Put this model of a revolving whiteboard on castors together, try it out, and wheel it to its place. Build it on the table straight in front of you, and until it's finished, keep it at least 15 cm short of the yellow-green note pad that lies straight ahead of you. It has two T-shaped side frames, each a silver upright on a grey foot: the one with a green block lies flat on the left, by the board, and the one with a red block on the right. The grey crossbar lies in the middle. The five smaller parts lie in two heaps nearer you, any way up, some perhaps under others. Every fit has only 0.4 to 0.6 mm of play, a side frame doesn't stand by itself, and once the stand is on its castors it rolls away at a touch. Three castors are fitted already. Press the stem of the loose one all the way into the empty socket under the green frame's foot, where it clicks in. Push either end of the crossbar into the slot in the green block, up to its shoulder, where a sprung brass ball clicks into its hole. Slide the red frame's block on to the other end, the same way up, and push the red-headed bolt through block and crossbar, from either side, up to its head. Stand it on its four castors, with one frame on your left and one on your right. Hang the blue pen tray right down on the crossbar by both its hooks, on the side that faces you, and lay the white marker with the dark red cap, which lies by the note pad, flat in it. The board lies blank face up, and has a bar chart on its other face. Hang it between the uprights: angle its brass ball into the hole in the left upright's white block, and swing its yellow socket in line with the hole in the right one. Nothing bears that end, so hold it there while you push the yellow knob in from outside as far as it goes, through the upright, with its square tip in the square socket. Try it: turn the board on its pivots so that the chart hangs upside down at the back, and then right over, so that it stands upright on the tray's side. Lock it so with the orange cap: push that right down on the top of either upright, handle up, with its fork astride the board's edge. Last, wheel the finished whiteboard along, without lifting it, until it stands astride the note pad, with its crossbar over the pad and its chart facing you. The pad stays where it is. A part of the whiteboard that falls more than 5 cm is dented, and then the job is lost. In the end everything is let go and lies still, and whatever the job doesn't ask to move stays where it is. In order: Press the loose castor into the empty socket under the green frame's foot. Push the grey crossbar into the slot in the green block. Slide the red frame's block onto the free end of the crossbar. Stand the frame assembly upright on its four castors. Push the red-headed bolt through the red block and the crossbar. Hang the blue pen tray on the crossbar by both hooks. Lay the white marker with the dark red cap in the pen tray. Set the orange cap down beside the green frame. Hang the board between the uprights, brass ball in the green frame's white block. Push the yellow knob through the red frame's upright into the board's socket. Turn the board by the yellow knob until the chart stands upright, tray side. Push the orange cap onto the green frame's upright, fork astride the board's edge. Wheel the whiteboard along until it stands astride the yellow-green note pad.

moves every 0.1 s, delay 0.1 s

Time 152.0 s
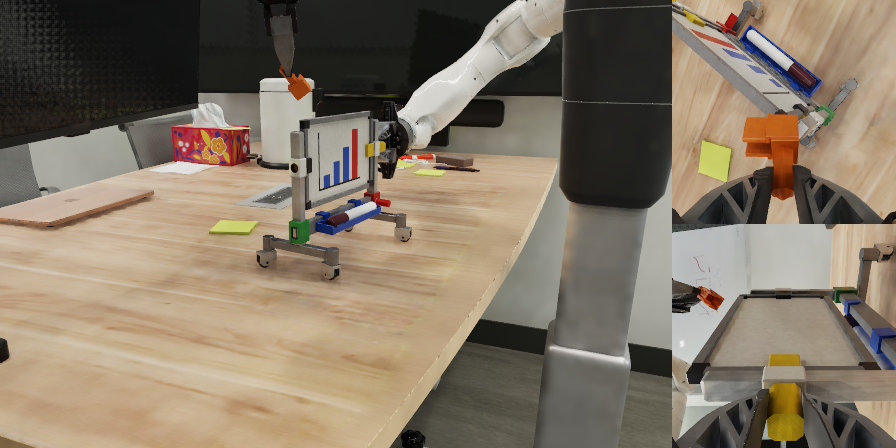C516 R519532492468499405501600499018e598481560 L482500439500596529500529404010e526448353

L498502511495519524490
L501503509495518524490e506499494
L509500505495518524490e511502489
L516497501495518524490
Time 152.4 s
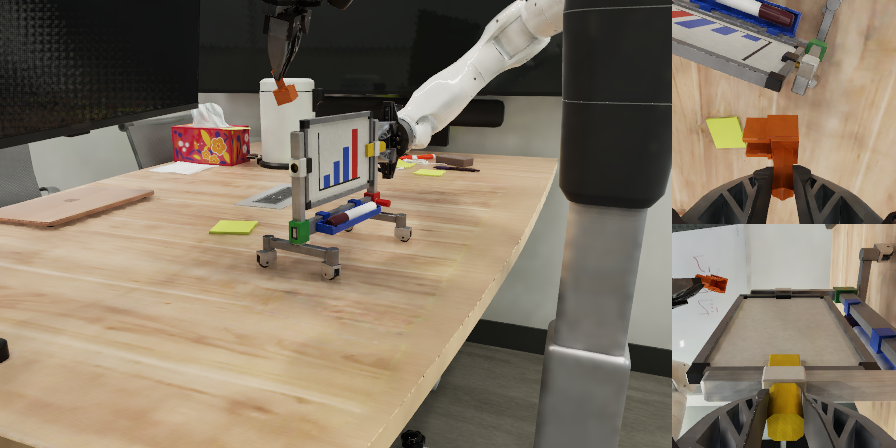C516 R519532492468499405501600499018e598481560 L481501442471593525466514407010e528448351

L517498500496516520490
L517502500496514516490
L511507500498508509490
L508513500500503503490
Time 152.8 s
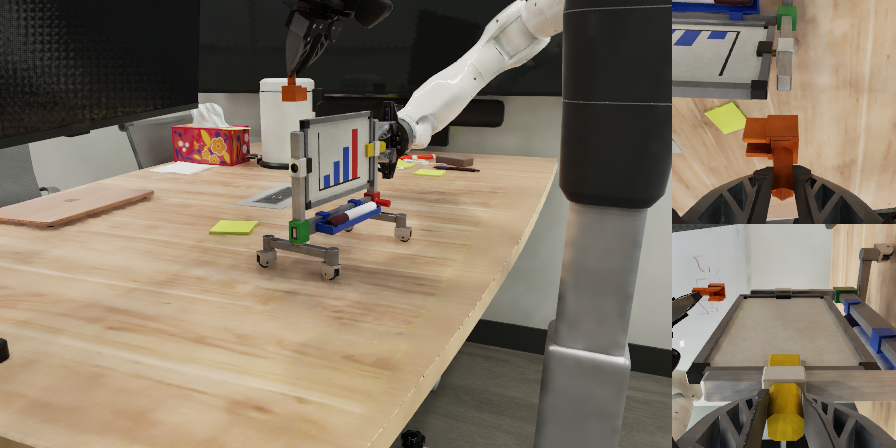C516 R519532492468499405501600499018e598481560 L486501442454585527448499415011e533452347

L503511500
L503508500
L501504500
L501502500
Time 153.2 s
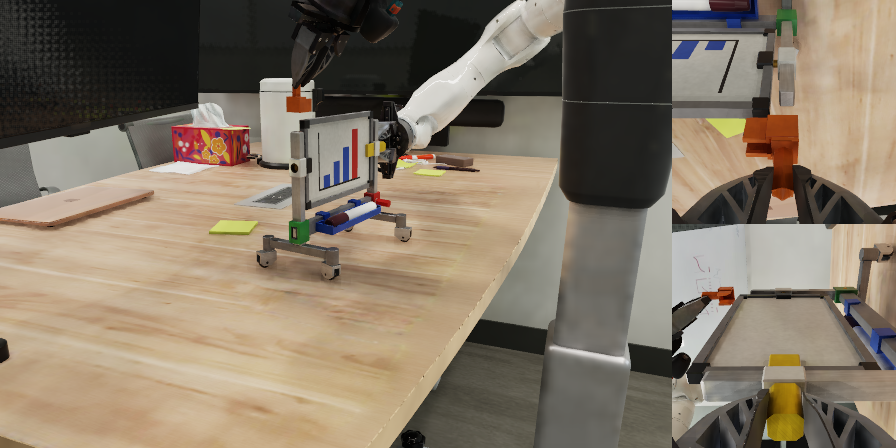C516 R519532492468499405501600499018e598481560 L487504442454584528447499415011e534453346

hold
hold
L500502499
L500504499500500499490
L500506498500501498490
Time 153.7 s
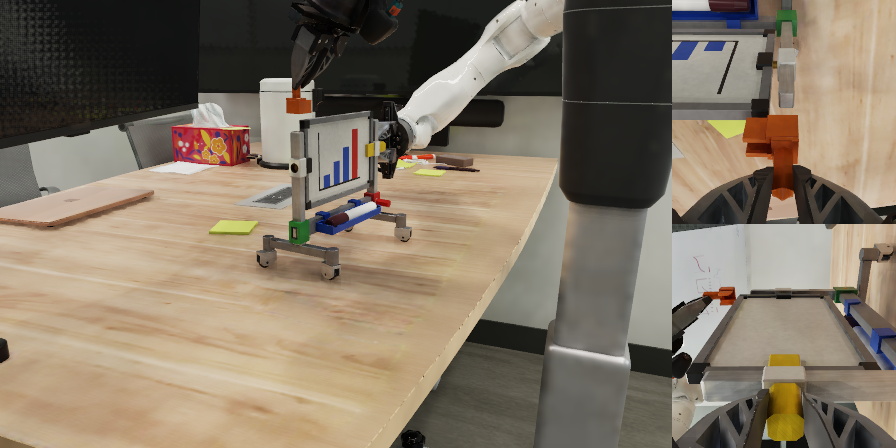C516 R519532492468499405501600499018e598481560 L487505441454584528447499415011e534453346

L499507498
L499505498
L500506499
L500507500
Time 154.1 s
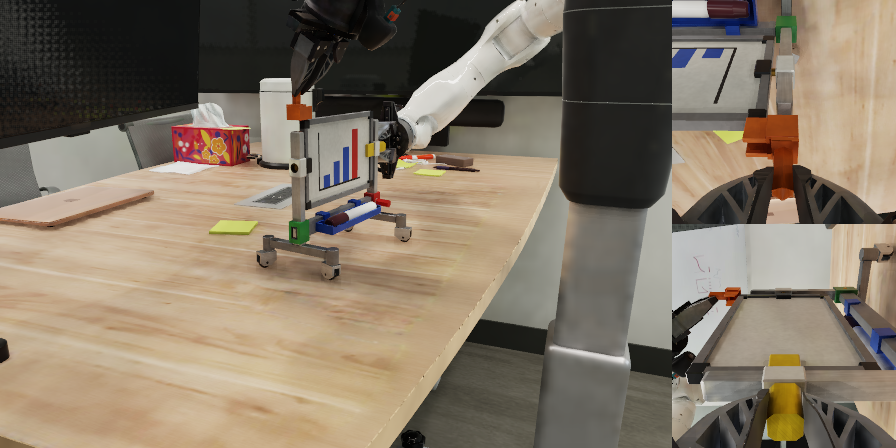C516 R519532492468499405501600499018e598481560 L487507441455585528446500416011e535454345

L501506500
L501506500
L501507500
L501506500
